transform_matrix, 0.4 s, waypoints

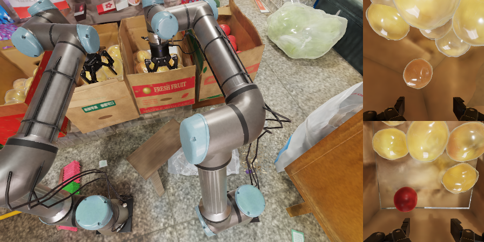R 522 10 162, -21 -3 -98, 15 -99 0, 64. L 481 240 207, -15 -39 -91, 76 -63 15, 75. Camera -107 -39 795, 52 -2 -85, -7 -100 -2
right matrix: 0.967 0.146 -0.208 0.522 0.143 -0.989 -0.029 0.010 -0.210 -0.001 -0.978 0.162; gripper: 0.064
left matrix: 0.633 0.759 -0.150 0.481 0.666 -0.633 -0.394 0.240 -0.394 0.150 -0.907 0.207; gripper: 0.075

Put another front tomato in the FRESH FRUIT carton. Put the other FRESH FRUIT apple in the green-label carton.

right matrix: 0.972 0.201 -0.123 0.529 0.190 -0.977 -0.097 -0.055 -0.140 0.071 -0.988 0.243
left matrix: 0.432 0.900 -0.061 0.502 0.858 -0.431 -0.279 0.213 -0.277 0.068 -0.958 0.293; gripper: 0.076
